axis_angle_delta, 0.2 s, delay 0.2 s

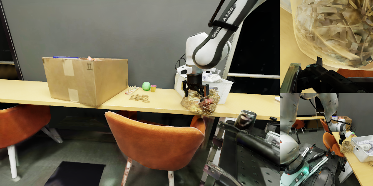R 519 -256 68, -9 -26 -96, -97 23 3, 89. Camera 348 417 292, 63 -71 -31, -74 -68 5

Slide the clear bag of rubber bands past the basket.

position: -0.6 -0.1 0.3; rotation: 0.65 -0.71 0.26 0.6; gripper: 8.9
